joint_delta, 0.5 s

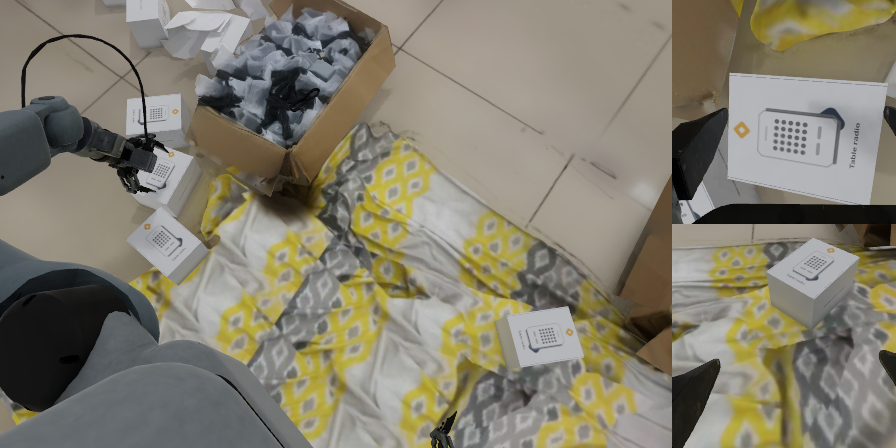R joints -113 73 27 123 11 -15 2, 304 -199 230, 80 14 -58, 17 -99 -1, 101. L joints 122 -24 -54 -66 -7 -22 38, 180 682 153, 35 -12 -93, -83 -50 -25, 97. Camera 137 10 1181, 24 26 -93, 74 -67 0

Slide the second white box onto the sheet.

L396529601613518436502499
